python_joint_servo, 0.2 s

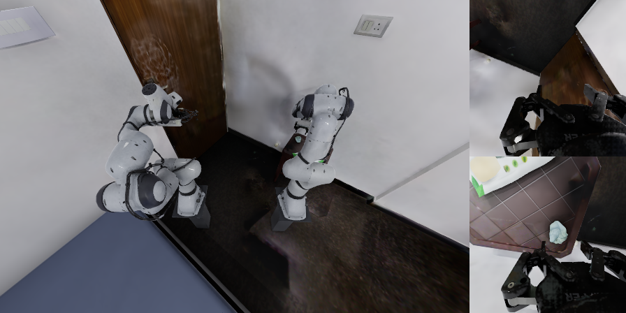R joints -8 22 -8 -119 4 141 0, 565 -512 87, 0 0 -100, 35 94 0, 74. L joints -1 -64 11 -161 6 126 2, 347 404 393, 49 -2 -87, 0 100 -3, 88. Camera -458 3 1034, 62 4 -79, 4 -100 -2
right.servo_j([-0.147, 0.382, -0.137, -2.081, 0.065, 2.462, 0.002])
right.gripper.move(0.074)
left.servo_j([-0.015, -1.123, 0.196, -2.802, 0.106, 2.197, 0.033])
left.gripper.move(0.088)

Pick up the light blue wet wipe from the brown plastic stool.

right.servo_j([-0.153, 0.397, -0.131, -2.085, 0.072, 2.481, -0.004])
